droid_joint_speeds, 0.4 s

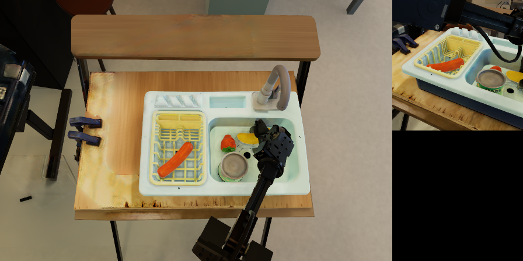R joints -30 24 -3 21 52 37, 393 -175 17, 34 7 -94, 92 20 35, 40. Camera 145 3 766, 34 -3 -94, 0 -100 4

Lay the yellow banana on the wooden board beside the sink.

[0.00, 0.02, 0.00, 0.01, -0.03, 0.00, 0.23]
